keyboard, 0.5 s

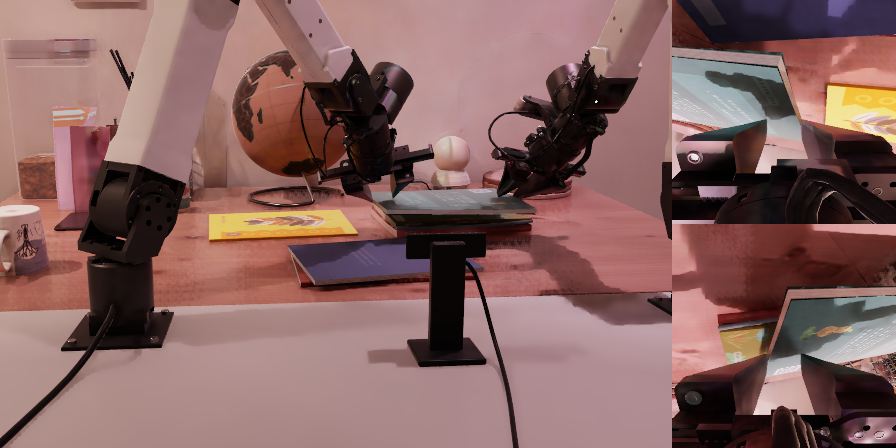R 274 225 1137, -42 70 58, -90 -24 -37, 30. L 70 221 1104, 17 69 70, -98 21 2, 30. Camera 296, 0 24 97, 100 0 0

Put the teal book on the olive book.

R> d17 f4 w38 k1 q1 x1 L> d18 f4 w35 q1 x1
